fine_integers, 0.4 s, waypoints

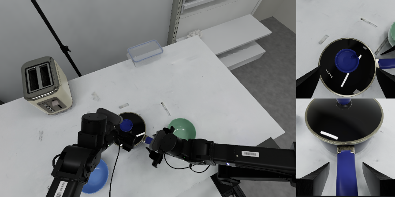R 251 -71 61, 59 41 -70, 57 -82 -1, 59. L 326 25 185, 38 -51 -77, -80 -60 0, 84. Camera 118 16 763, 42 -21 -88, -45 -90 0
25068,-7051,6141,-25718,-7894,-10796,5902,32551,2480,18451,24152,-12156,8595,8358

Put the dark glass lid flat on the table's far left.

24382,-8063,10699,-25751,-7760,-11247,5956,33221,2087,14945,24239,-12057,8618,8354
